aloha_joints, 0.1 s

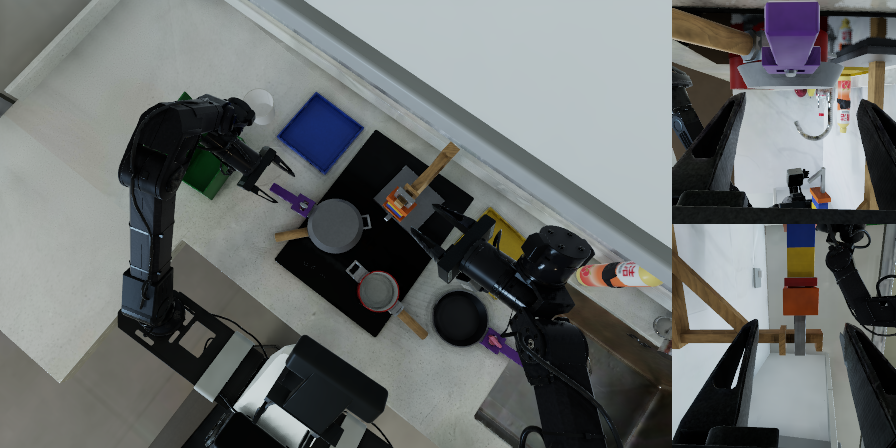R joints 30 102 -103 22 40 147, 398 -19 331, 16 90 -40, -98 19 3, 49. L joints 14 119 -78 48 -57 -68, 348 276 88, 3 -81 -58, 100 3 2, 65. Camera 235 47 900, 14 9 -99, 56 -83 0
[0.248, 2.071, -1.368, 0.842, -0.996, -1.195, 0.64, 0.520, 1.788, -1.790, 0.392, 0.697, 2.569, 0.48]

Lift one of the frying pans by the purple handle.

[0.239, 2.099, -1.357, 0.816, -1.019, -1.194, 0.65, 0.520, 1.788, -1.790, 0.392, 0.697, 2.569, 0.49]
